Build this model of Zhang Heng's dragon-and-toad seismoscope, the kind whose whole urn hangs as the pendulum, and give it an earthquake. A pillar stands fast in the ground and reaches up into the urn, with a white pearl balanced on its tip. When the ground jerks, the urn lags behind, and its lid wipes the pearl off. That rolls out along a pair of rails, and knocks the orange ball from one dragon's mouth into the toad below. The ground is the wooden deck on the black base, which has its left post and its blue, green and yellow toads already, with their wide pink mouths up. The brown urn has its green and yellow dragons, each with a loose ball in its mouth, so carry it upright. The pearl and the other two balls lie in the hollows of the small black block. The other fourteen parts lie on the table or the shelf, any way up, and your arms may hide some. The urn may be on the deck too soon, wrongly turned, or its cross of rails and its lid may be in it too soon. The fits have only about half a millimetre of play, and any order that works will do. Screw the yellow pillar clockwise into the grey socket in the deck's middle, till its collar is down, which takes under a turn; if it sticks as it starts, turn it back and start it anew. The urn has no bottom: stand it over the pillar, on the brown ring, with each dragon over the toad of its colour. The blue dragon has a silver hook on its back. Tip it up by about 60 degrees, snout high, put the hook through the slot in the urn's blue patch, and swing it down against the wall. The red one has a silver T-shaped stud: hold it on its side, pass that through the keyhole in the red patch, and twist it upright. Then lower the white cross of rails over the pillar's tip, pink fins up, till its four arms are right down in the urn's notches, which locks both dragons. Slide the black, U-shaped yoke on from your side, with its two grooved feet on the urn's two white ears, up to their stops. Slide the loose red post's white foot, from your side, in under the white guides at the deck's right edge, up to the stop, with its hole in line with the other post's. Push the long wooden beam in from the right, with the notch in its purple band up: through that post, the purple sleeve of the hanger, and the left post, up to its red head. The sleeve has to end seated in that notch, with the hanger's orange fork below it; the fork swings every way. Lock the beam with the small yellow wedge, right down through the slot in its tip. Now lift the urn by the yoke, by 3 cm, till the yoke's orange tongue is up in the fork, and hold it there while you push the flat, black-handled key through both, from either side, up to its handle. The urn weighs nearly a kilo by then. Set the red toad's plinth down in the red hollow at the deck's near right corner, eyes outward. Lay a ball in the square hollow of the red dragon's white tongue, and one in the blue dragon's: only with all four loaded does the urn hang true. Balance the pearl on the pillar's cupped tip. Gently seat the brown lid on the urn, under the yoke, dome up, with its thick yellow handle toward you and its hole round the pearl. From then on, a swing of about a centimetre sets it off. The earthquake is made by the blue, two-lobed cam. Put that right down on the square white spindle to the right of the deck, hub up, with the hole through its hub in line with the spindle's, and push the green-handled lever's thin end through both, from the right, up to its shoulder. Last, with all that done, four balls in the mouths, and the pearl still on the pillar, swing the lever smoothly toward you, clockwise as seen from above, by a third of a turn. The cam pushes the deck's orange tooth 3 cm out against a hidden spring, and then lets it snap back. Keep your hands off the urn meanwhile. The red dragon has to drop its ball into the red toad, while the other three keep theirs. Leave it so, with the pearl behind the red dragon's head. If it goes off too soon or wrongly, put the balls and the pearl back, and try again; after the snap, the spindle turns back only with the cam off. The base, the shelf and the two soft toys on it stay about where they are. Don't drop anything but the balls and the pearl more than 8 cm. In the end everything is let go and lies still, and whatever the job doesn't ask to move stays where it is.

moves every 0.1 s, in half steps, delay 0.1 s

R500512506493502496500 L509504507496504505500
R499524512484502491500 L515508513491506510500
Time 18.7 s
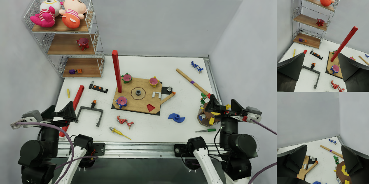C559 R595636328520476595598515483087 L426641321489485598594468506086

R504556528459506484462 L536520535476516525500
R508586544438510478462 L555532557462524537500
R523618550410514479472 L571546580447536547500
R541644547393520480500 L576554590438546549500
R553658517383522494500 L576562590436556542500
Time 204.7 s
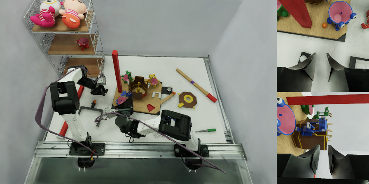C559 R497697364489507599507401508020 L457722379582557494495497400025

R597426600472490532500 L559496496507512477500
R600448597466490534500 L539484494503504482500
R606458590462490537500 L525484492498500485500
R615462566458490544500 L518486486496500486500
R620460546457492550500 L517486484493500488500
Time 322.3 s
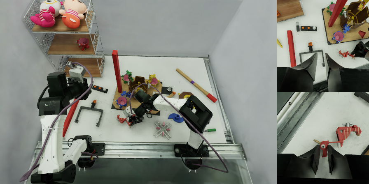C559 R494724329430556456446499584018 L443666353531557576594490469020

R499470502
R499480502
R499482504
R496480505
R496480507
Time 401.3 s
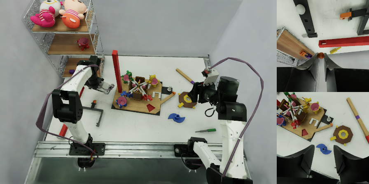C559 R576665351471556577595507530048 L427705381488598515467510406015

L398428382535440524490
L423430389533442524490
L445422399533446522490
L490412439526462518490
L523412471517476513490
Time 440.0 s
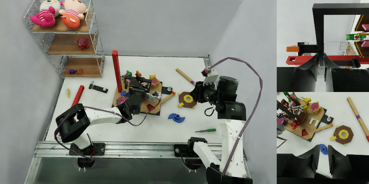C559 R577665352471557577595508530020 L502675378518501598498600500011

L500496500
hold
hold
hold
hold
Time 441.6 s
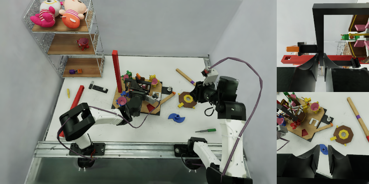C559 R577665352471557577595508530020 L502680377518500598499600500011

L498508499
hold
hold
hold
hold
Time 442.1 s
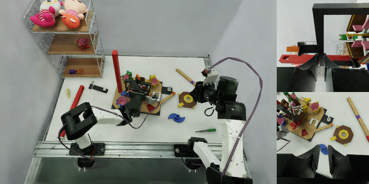C559 R577665352471557577595508530020 L502681377518499598500600501011

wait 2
L499500502
L501500502
L501500504
L502500509
L501498511
L502496515
L502494515
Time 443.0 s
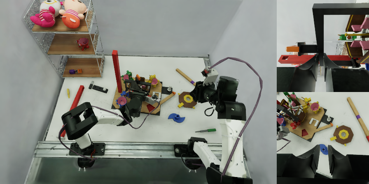C559 R577665352471557577595508530020 L502682377518500598499600500011

L503492518
L501488517
L501486517
L504482516
L504482514
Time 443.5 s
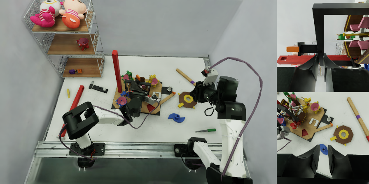C559 R577665352471557577595508530020 L502683378517501598499600499011

L504482514
L504482514
L505484512
L502486509
L503494503
hold
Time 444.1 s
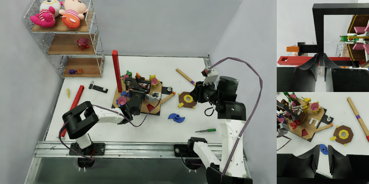C559 R577665352471557577595508530020 L502681379517499598501600501011

hold
hold
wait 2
L502502501
hold
L501500502
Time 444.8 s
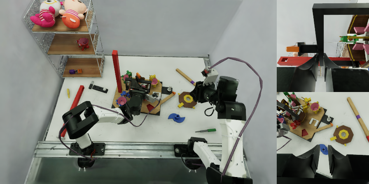C559 R577665352471557577595508530020 L502681379518499598500600500011

hold
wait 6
L499498502
L501498502
L501498504
L501498504
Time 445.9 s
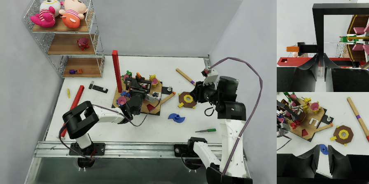C559 R577665352471557577595508530020 L502681380518500598500600500011

L501498504
L501500504
L502500507
L502500507
L500500506
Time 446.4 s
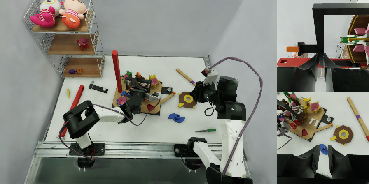C559 R577665352471557577595508530020 L503682381518500598500600500011

hold
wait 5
L500498500
L501498502
L501500504
L502500507
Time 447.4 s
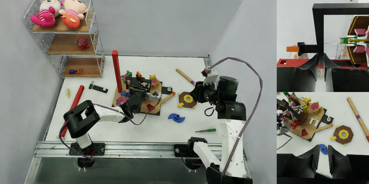C559 R577665352471557577595508530020 L503681382518500598500600500011

L502500509
L502500509
L502500509
L500500506
L501500504
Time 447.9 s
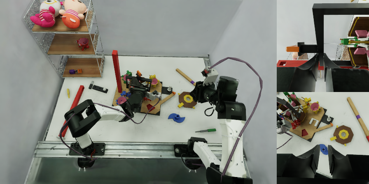C559 R577665352471557577595508530020 L503681383518500598500600500011

hold
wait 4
L501500504
L502500507499502502490
L504500509
L503500511
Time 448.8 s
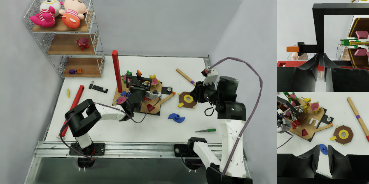C559 R577665352471557577595508530020 L503681385518500598500600500011

L503500511
L503500511
L501500511
L501500511
L502500507
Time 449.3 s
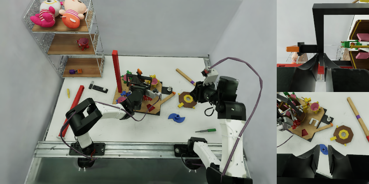C559 R577665352471557577595508530020 L504681387519500598500600500011

L501500504
hold
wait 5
L500500500500500500524
L500500500500500500524
L500500500500500500522
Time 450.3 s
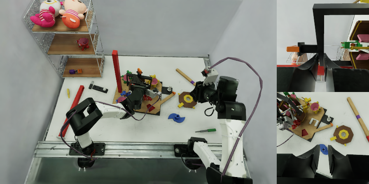C559 R577665352471557577595508530020 L504681388519500598500600500033

L499506498
L497508497
L497508497
L497508497
L497508497
L497506497
L495506495
L494506490
L492506477
L489506464499496502500
L475508447495496503500
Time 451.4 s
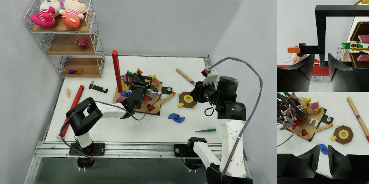C559 R577665352471557577595508530020 L503682387519501598499600499034

L467502433491496504500
L432488431484492506517
L401480437476488506517
L367488450467482505512
L347504459460480508500
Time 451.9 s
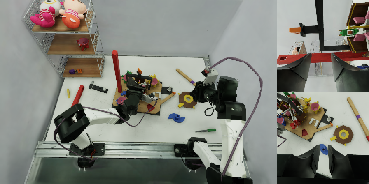C559 R577665352471557577595508530020 L493678376517508598498600493051

L339542482452474509500
L338576498443472511500
L343606504433468508500
L351614499429468503500
L354600480428464490500
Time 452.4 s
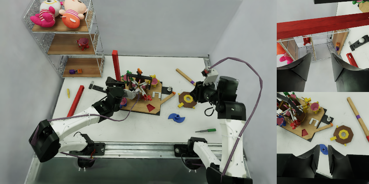C559 R577665352471557577595508530020 L462685377494535594501594465051

L357582462433460481500
L365570435435454471500
L371566414436450468500
L382562394436446463500
L392558380437442459500
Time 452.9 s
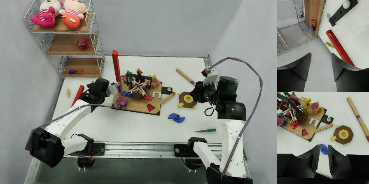C559 R577665352471557577595508530020 L433698371475568569530574439051

L405554382436434453500
L415552389436426447500
L423552404436418440500
L431556414437414436500
L438560433445416437500
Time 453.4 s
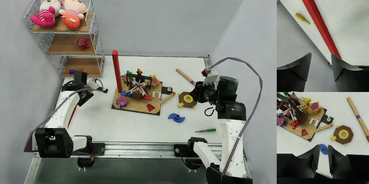C559 R577665352471557577595508530020 L410706357474592528577538448051

L442556448455420438500
L456558465467436449500
L467560476476452460500
L498546479483474472500
L514532481489488480500
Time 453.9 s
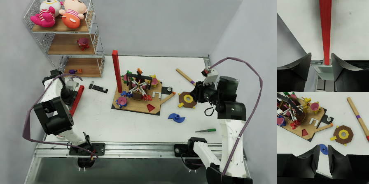C559 R577665352471557577595508530020 L396720351493600501598507482051

L520510489495496488500
L520502489496498491500
L519500485496498493500
L518500482494498492500
L518500482494498492500
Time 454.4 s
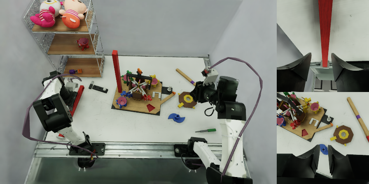C559 R577665352471557577595508530020 L397721352495600501598505483051

L518500480494498492500
L518500482494498492500
L515500483493498494500
L511500482495500495500
L508500488
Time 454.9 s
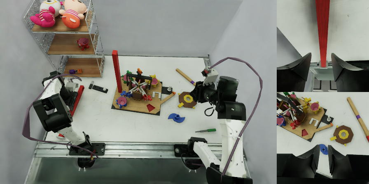C559 R577665352471557577595508530020 L398722351498600500599502484051

L505500491
L501496498
L498496501
L498496501
L498496501
L498496501
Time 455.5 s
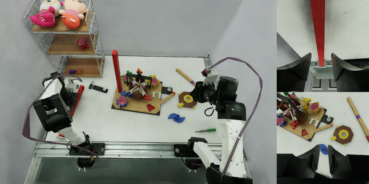C559 R577665352471557577595508530020 L399722350499600499599500484051

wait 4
L497506503
L495510505501500502500
L492526506
L490542507503500503500
L487556509
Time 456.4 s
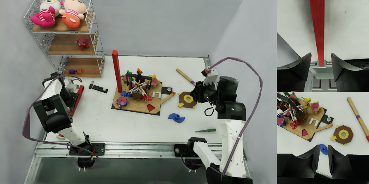C559 R577665352471557577595508530020 L399723349499600499599500484051

L487564509
L489562509502500501500
L489558509
L490544512
L493532510
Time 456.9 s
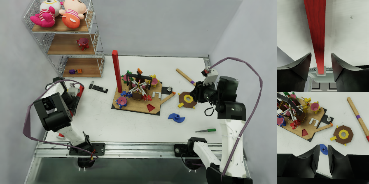C559 R577665352471557577595508530020 L399732348499600499599500485051

L495522511
L495518511
L495516509
L496514507
L496514505
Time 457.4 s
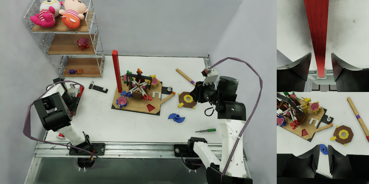C559 R577665352471557577595508530020 L399733349499600500599501485051

L496514505
L497512503
L499508504
L499502502
hold
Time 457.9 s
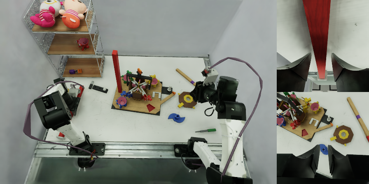C559 R577665352471557577595508530020 L398735349499600500599501484051

L500500500498500499460
L500500500498500499460
L500500500498500499460
L500498500498500499480
L500498500498500499480
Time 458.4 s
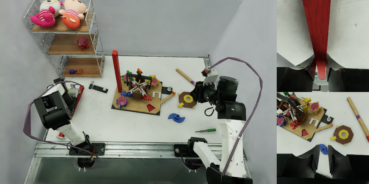C559 R577665352471557577595508530020 L398735349499600500599501484022

L500498500498500499480
hold
hold
L501496498
L501494498
L504480495498500499490
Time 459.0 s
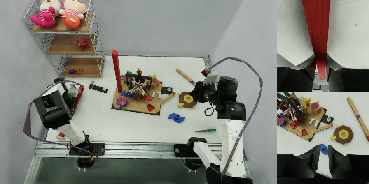C559 R577665352471557577595508530020 L398735349499600499599500484022

L505466491496500499490
L504444493
L501424496
L498422499503500503490
L498428499505500504490
L502444494505500504490
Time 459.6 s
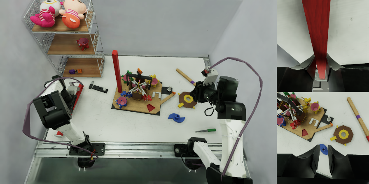C559 R577665352471557577595508530020 L398728350501600498599499484022

L502458494
L499468496503500505490
L499470498505500505490
L498470499505500505490
L498470499507500506490
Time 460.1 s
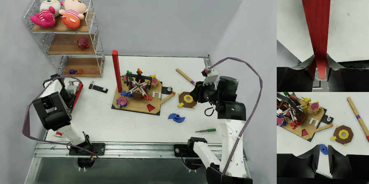C559 R577665352471557577595508530020 L399726349502600497599498484022

L498472501505500505490
L498480501505500505490
L498492499
L497502497
L499506498
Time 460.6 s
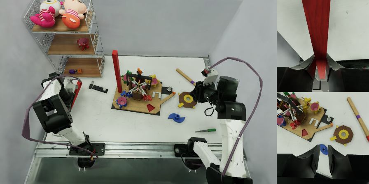C559 R577665352471557577595508530020 L398722350500600501599500484022

L499506498
L501506498
L499506498
L501506498
L501506498
L501506498
L501506498
L501506498
L502500507502502501490
L501492517506506500490
L504468545521514506490
L507444573535522508490
L514404604552532515490
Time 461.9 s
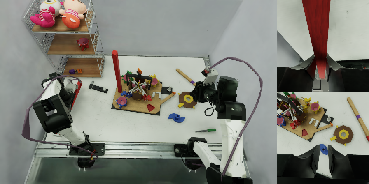C559 R577665352471557577595508530020 L399722351499600502598502481022

L519370626565540518490
L525348632574542519490
L534342624574544517490
L540338609570544516490
L547334600570544516490
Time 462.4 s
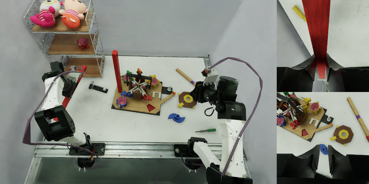C559 R577665352471557577595508530020 L404700368493593536591521464022

L555322592572546516490
L559312585576546517490
L566302577580544518490
L569294573582542519490
L580294577584540519490
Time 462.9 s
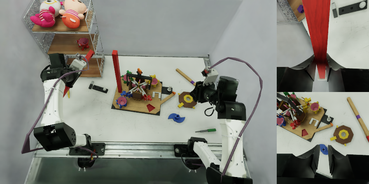C559 R577665352471557577595508530020 L415675377497576565579541454022

L590294579586540518490
L604298579589538515490
L612298573590536511490
L614288559592532505490
L616276545596530500490
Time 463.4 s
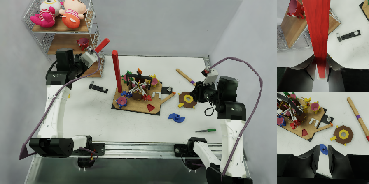C559 R577665352471557577595508530020 L435655385512552584565560453022

L611266525595526494490
L610256506597526488490
L606248484597524480490
L600244468599524474490
L593244449595522464490
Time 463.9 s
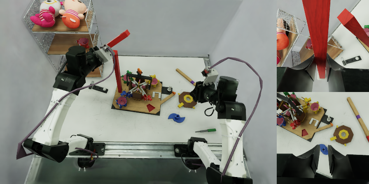C559 R577665352471557577595508530020 L459633386532522592558572463022

L585242435594522456490
L583250419587522443490
L582258409581522434490
L582274394570524420490
L580288387560528411490
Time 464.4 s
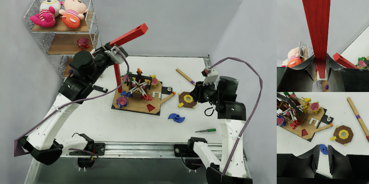C559 R577665352471557577595508530020 L482610376548487586566570473022

L568306376547530401490
L557326373536534396490
L546350367522536392490
L537372367512540391490
L527398366497544393490
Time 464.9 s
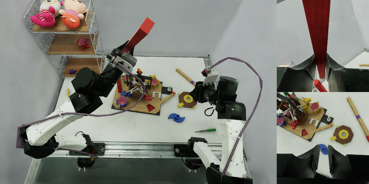C559 R577665352471557577595508530020 L502590352553453571584538462022

L519414366486548394490
L522446379471548404490
L531472397462546414490
L553514423453540433490
L575546442448534450490
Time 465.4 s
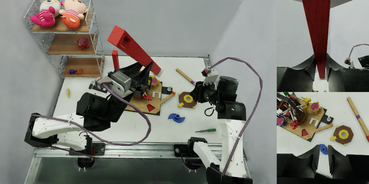C559 R577665352471557577595508530020 L514587328550444566577493436022

L589574458449526467490
L594586468455520477490
L588594496462506487490
L582596519469498493490
L570602545475490501490
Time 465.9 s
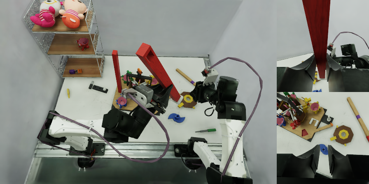C559 R577665352471557577595508530020 L533609324553464577573474437022

L564610560477486506490
L553616577481480509490
L548618582483478510490
L537620583485476510490
L530618585487476511490
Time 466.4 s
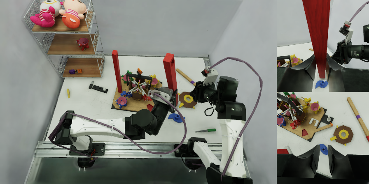C559 R577665352471557577595508530020 L543636337544482588586481453022

L516616592489474509490
L506614597491472510490
L493614600491472510490
L484612600493472509490
L476602591494474507490
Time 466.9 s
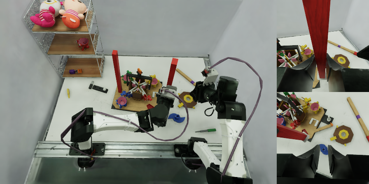C559 R577665352471557577595508530020 L543664356527496596596496473022

L475594582495476505490
L483562562499482498490
L489534545500488492490
L497504524502494486490
L503484513504496480490
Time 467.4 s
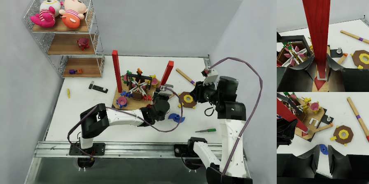C559 R577665352471557577595508530020 L538682367516503599598509484022

L506476510506498479490
L506476510505498481490
L506476508505498481490
L506476508505500481490
L506478508505500483490
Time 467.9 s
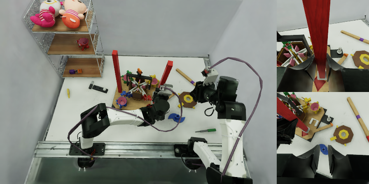C559 R577665352471557577595508530020 L538681367516503599599506484022

L506480508504500485490
L505484505503500488490
L505490504502500492490
L504492499
L504494499
